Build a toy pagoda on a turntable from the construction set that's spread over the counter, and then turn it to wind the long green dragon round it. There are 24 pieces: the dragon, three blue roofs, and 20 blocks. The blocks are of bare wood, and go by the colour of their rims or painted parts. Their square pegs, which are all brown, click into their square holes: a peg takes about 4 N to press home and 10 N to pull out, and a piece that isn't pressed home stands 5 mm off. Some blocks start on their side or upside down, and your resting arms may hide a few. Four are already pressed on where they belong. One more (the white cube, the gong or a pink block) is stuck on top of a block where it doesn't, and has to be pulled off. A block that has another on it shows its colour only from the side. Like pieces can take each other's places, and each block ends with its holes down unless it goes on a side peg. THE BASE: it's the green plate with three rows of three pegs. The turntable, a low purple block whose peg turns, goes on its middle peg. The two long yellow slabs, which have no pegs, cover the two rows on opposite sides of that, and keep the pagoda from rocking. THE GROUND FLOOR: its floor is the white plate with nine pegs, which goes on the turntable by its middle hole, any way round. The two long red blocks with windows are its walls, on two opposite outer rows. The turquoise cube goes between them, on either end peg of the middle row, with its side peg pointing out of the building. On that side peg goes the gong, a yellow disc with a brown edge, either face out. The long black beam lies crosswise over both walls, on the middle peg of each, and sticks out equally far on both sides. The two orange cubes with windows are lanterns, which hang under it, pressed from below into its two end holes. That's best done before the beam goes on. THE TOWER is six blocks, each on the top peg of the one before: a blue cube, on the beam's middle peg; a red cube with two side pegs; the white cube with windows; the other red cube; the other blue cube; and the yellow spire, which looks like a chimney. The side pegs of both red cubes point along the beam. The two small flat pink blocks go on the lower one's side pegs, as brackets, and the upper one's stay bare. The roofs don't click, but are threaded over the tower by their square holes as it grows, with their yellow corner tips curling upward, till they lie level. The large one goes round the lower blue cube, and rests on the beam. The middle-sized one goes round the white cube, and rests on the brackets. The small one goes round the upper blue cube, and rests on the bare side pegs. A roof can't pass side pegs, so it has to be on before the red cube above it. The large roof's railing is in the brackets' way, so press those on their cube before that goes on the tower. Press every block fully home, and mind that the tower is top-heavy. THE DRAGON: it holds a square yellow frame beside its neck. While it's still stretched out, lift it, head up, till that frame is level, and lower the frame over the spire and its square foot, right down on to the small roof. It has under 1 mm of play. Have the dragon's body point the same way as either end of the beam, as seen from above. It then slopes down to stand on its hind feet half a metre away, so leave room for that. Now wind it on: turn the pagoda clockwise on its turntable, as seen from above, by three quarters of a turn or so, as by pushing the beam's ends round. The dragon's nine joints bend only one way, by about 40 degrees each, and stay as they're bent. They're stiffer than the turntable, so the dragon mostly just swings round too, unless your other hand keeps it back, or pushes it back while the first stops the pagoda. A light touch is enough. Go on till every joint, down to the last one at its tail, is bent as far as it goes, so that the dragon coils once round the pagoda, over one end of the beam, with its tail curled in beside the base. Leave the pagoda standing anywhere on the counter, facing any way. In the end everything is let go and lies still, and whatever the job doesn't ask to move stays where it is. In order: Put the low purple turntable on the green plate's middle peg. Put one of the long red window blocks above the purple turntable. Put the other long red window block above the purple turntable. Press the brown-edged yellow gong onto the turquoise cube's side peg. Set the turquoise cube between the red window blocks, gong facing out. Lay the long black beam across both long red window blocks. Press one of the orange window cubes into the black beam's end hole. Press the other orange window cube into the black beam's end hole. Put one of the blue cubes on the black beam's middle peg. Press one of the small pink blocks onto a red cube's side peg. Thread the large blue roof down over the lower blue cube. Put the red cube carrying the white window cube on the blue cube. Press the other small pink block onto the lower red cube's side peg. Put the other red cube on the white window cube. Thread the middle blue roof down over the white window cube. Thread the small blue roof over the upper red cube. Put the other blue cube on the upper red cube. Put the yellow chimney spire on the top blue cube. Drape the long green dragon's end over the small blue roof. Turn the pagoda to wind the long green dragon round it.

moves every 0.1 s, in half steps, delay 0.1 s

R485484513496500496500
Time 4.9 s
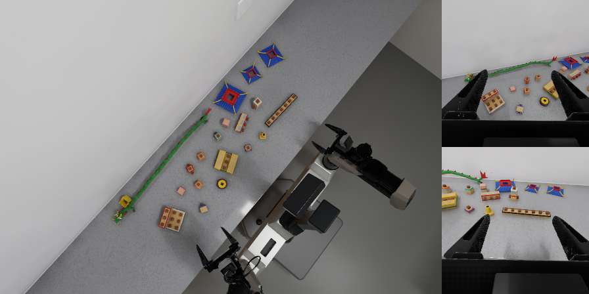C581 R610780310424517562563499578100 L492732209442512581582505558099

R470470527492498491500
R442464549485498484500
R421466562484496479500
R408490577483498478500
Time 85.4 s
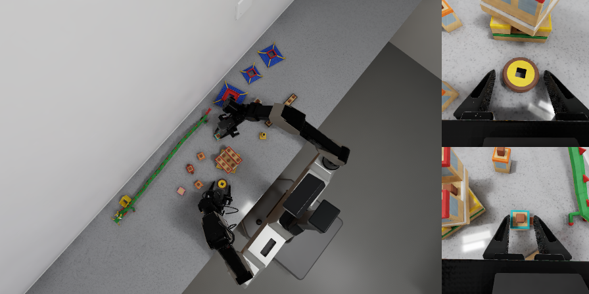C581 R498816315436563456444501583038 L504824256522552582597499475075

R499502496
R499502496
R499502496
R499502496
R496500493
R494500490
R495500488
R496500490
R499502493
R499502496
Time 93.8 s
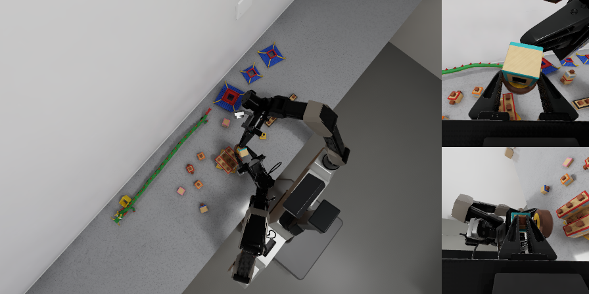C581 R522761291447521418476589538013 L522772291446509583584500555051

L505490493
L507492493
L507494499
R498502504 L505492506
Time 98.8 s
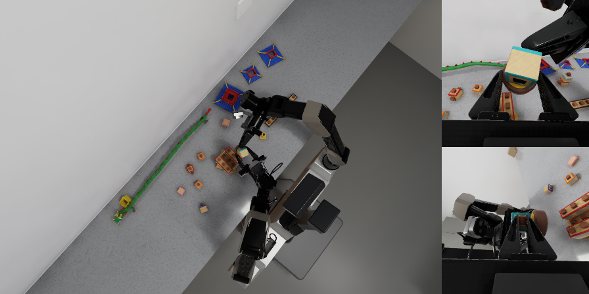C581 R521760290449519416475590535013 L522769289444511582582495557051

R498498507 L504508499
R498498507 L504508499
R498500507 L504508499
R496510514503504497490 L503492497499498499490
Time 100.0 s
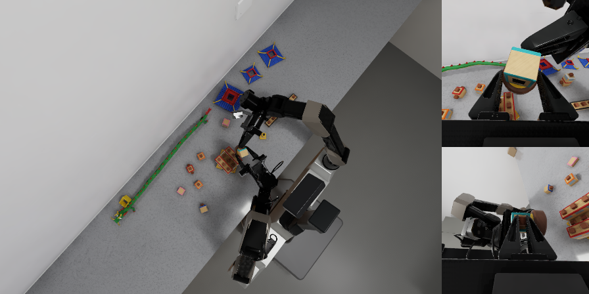C581 R521759290450520416475590536013 L522768289442512580581497559051

R499498511501502501490 L503512495494498502490
R499496511 L503514495494500502490
R499496511500502503490 L503514497494500502490
R499496511 L502512496
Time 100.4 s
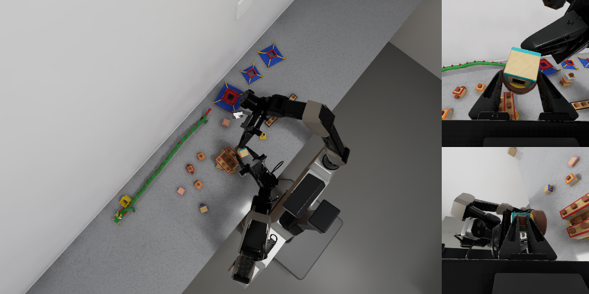C581 R521759290450519416475590536013 L522768289442513580581497559051

R498500510 L502510496
R498498510 L502510496
R499498511 L502510496
R499498511 L503510497
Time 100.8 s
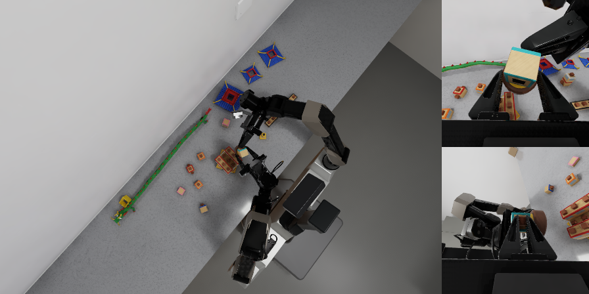C581 R521759290450519415475590535013 L522768289442513580581497559051

R499498511 L503510497
R499498511 L502510496
R498498510 L502510496
R498498510 L503510497
R498498510 L502510496
R498498510 L503510497
R498498510 L503510497
R499498511 L502510496
R496512517504506499490 L503492497501498499490
R492526524506508495490 L504474496506496495490
R488538529508510491490 L504458496510496494490
R487546533511512488490 L504442496516496491490
R487546533510512491490 L503448495516496494490
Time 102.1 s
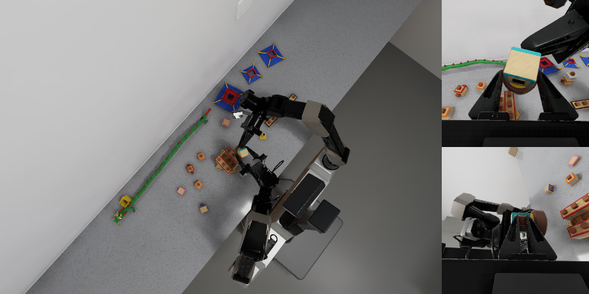C581 R521759290450519416476590535013 L522768289441515579580497560051

R485546532510510491490 L505452493514498495490
R485544532510510491490 L505452493514498495490
R488546532509512489490 L503452495514498495490
R495522521504508496490 L503482495504498499490
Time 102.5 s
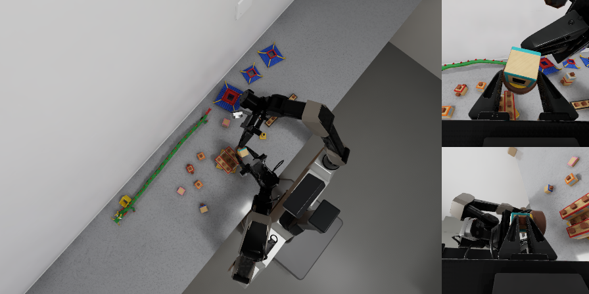C581 R521759290450520416475590536013 L522768289440515579580497561051

R499494511501502504490 L500512494494498502490
R499494511 L502512496
R501496510 L500510497496498501490
R499498511 L500508497
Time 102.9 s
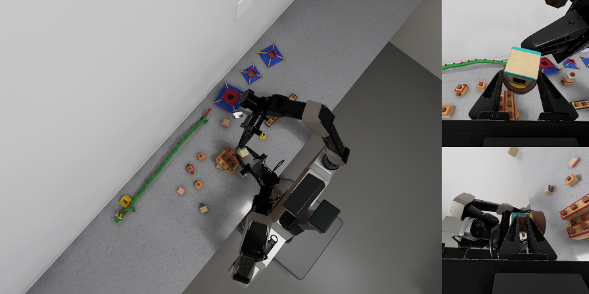C581 R521759290450519416475590535013 L522768289440515579579497561051

R499498511 L500508497
R498498510 L500506497
R498500510 L502508496
R498500510 L499508496
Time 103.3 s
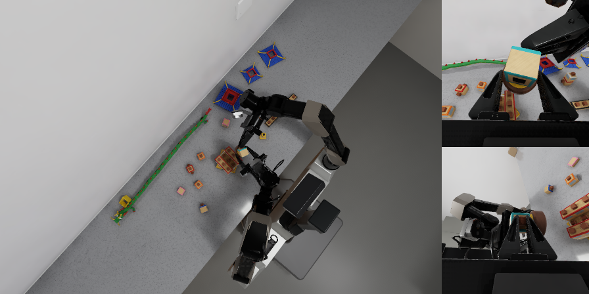C581 R521759291450519416475590535013 L522768289440515579579498561051

R498500510 L500508497
R498500510 L500506497
R498500510 L499506496
R498500510 L502506496
R498500510 L500508497
R498500510 L500508497
R498500510 L502506496
R498500510 L502506496
R495514515503504497490 L502488496502498496490
R492530521506508495490 L502470496506496492490
R489542526508510491490 L503452495510494491490
R488554532511512488490 L504436496515492490490
R488552532511512488490 L504440496516494491490
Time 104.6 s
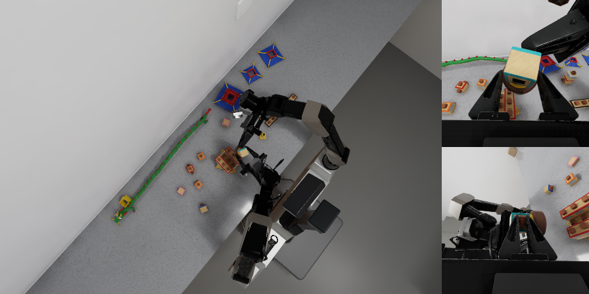C581 R521759290450519416475590535013 L523768289439520576578497563051

R488550532511512488490 L503442495517496493490
R487548530509510489490 L503444495519498494490
R487550530509510489490 L503446495517498495490
R495524521506506495490 L503478495504498499490
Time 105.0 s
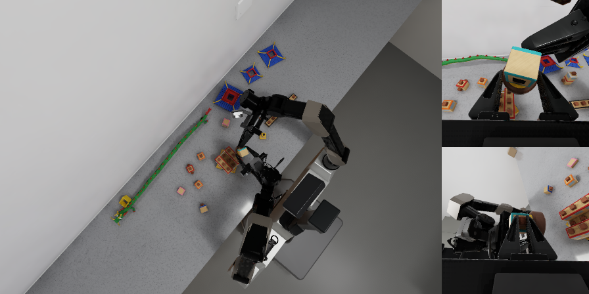C581 R521758291449519416474590536014 L522767289438519576577496564051

R499498511501502501490 L503512495494500502490
R501498510 L502512496494500502490
R500496508499502501490 L500508497
R500500508 L500508497
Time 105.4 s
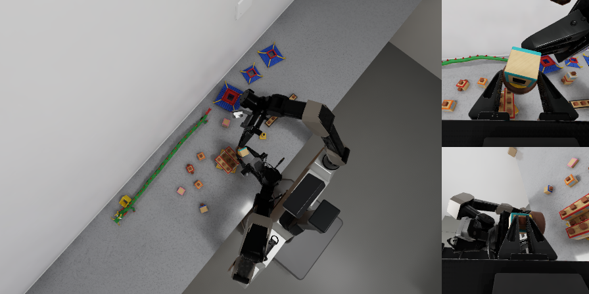C581 R521758291450519416474590536014 L523767289438520576577496564051

R500500508 L500506497
R500500508 L500506497
R500500508 L500506497
R500500508 L500506497
R500500508 L500506497
R500500508 L500506497
R500500508 L500506497
R500500508 L500506497
R500500508 L500506497
R500500508 L500506497
R500500508 L500504497
R500498508 L500504497
R495516515504506496490 L500486497500496497490
R492534521506508492490 L500468497506492495490
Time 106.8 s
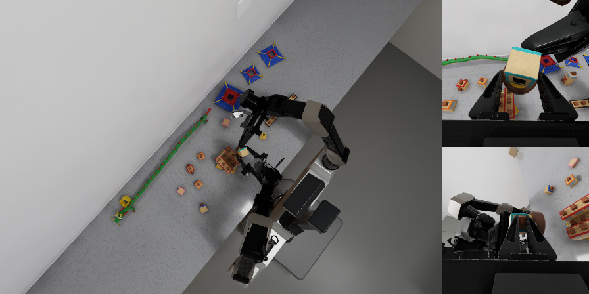C581 R521759291450519416475590535014 L523768289438521576577497564051

R487546525508510488490 L503450497512492492490
R484560530511512485490 L503434497518490490490
R484558530511512485490 L502440496516492491490
R486556529509512486490 L502442496516496494490
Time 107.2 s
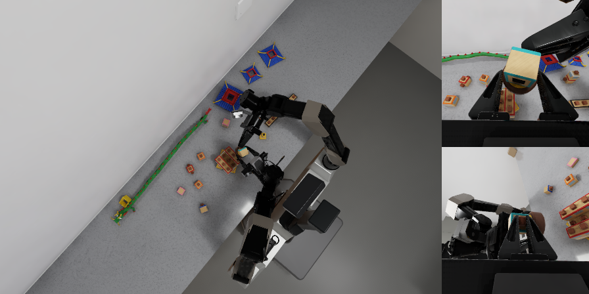C581 R521758291449520416474589536014 L523767289436524573574496567051

R488558529509512486490 L503446497517498495490
R488556529509510486490 L502446496517496495490
R495524518505506493490 L502478496506498498490
R501496507499502501490 L502512496494500502490
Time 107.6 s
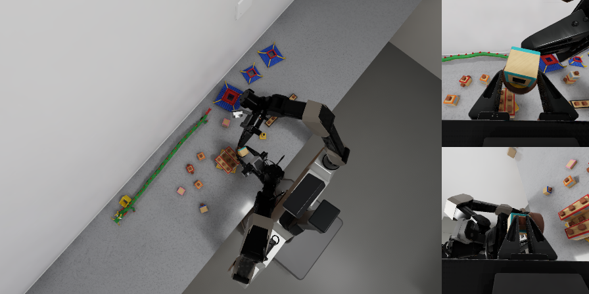C581 R521758291449520416474589537014 L523767289436524573574497567051

R501496507 L502514496494500502490
R501496507499500501490 L501510499496500501490
R501498507 L500508497
R501498507 L500506497
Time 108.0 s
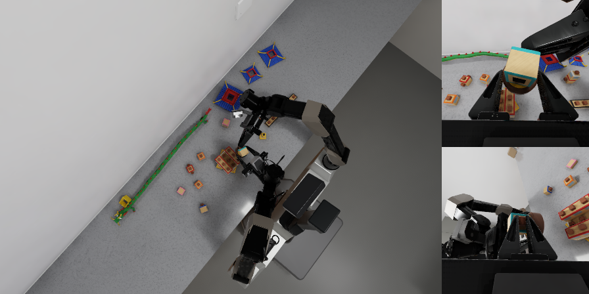C581 R521759291449519416474590536014 L523768289436524573574497567051

R501498507 L500506497
R501498507 L500506497
R501498507 L500506497
R501498507 L500506497
R501498507 L500506497
R501498507 L500506497
R501498507 L500506497
R501498507 L500506497
R501498507 L500506497
R501498507 L500506497
R500498506 L500506497
R498510510503504497490 L500492497499496499490
R496522514505506493490 L500478497502494496490
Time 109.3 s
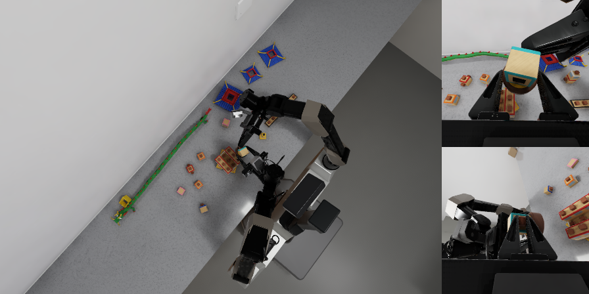C581 R521759291450519416474590535014 L523768289435525572574497567051

R493534517506508492490 L500466497506492495490
R490542519506508489490 L500454497510490494490
R487552525509510486490 L499446496513488491490
R486564529511512482490 L499434496518488490490
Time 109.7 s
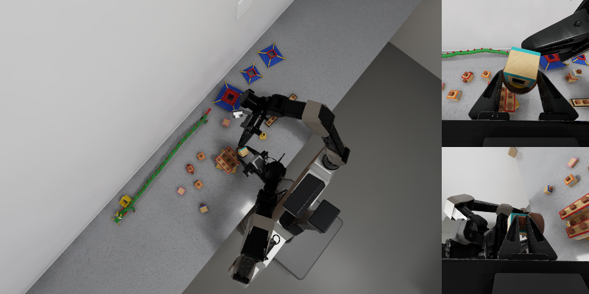C581 R521759291449519416475590536014 L523767288434529569571497570051

R487564528509512484490 L497438497517490493490
R489562526509510484490 L499444496516494497490
R489562526508510482490 L499444496519494497490
R489562526507510483490 L499442496519494497490
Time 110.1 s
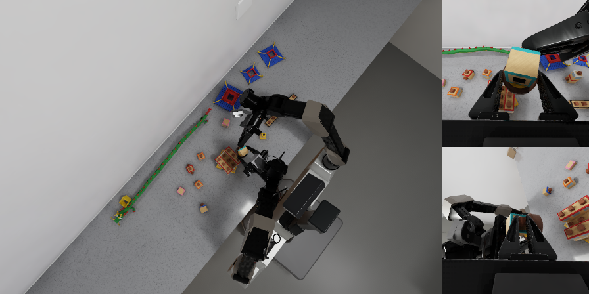C581 R520758291449520417474589537014 L523767288433530567570496571051

R495530515503506492490 L499482496504498499490
R502498506497500500490 L500518494491500502490
R502496506 L500516494493500504490
R503498503499500499490 L500512497494500502490
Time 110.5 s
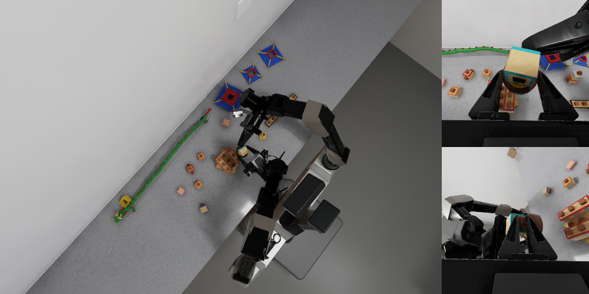C581 R521758291449519416474589536014 L523767288432530567570497572051

L497510497
R501500504 L497508497
R501500504 L497510497
R501500504 L497510497
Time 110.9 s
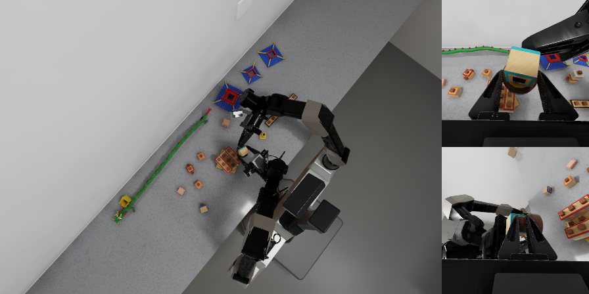C581 R521759291449519416474590536014 L523767288433530567570497571051

R501500504 L497508497
L497508497
L497508497
L497508497
L497506497
L497506497
L497506497
L497506497
L497506497
L497506497
L497506497
L497506497
L497516500496496498490
L497526503498494494490
L496528501493492495490
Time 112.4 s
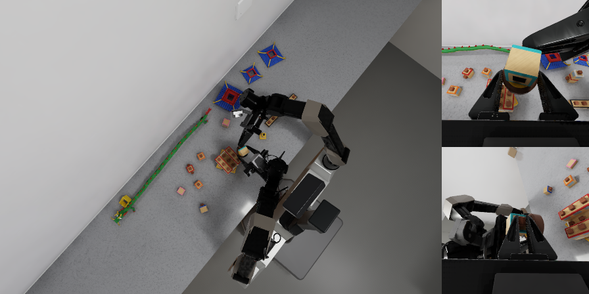C581 R521759292449519416475590536014 L524768289432532566568495573051

L496526498489490497490
R503500489 L498510504495494497490
R502502482 L500494508
R502500485 L500492506
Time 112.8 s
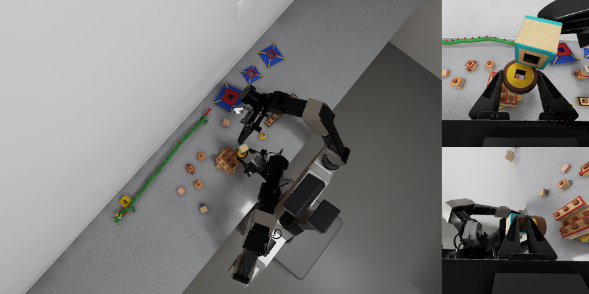C581 R520758295446520418474589538014 L523773288430537561565500576051

R501500486 L498494504
R501502486 L498494504
R502502485 L498494504
R502504485 L498494504
R502504485 L498494504
R501500486 L498494504
R501500486 L498496504
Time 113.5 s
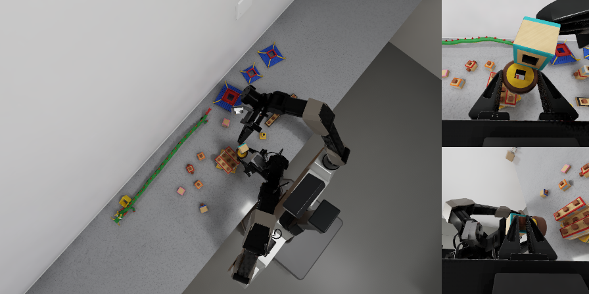C581 R520758295446520418474589538014 L523773288430537561565499576051

R502502485 L499496501
R502504485
R502504485
R502502485
R501502486
R501502486 L497496508501502501490
R502502485 L495492512503504503490
R502504485 L495492515503506503490
